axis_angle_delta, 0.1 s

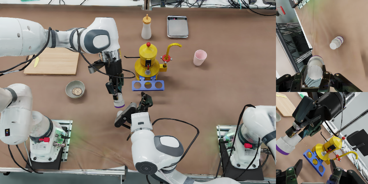R 101 31 296, 89 12 -44, 41 -62 67, 69. L 128 127 268, -62 -11 -77, 76 -31 -57, 37. Camera -285 17 1158, 44 2 -90, 3 -100 -1

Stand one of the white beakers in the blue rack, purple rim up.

right position: -2.0 3.8 1.8; rotation: 0.45 -0.82 -0.35 10.7; gripper: 7.0
left position: 1.6 -0.6 0.0; rotation: 0.24 0.90 0.37 8.7; gripper: 0.0
